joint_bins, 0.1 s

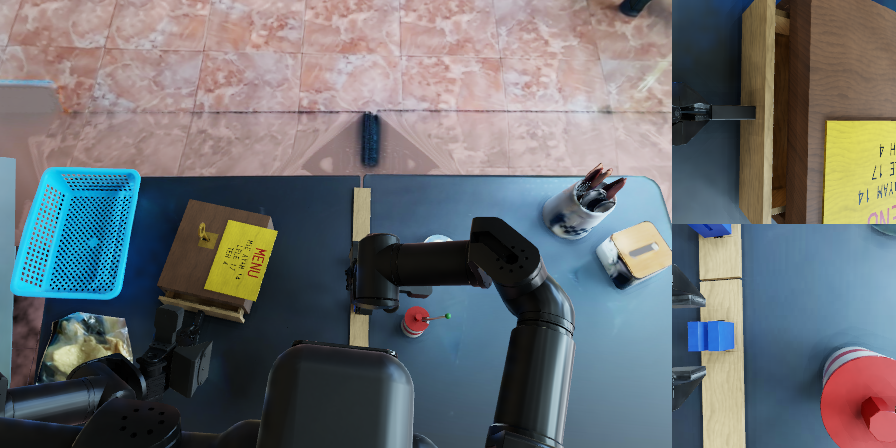R joints -84 -15 119 -97 111 -55 -11, 371 -45 66, -2 7 -100, -100 -4 1, 43. L joints -41 87 -113 -120 75 -11 31, 269 341 35, 60 -10 -79, -15 -99 0, 1. Camera 40 -1 1257, 40 2 -92, 8 -100 1

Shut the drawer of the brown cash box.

128 128 128 128 128 128 128 106 127 128 129 128 129 129 128 5
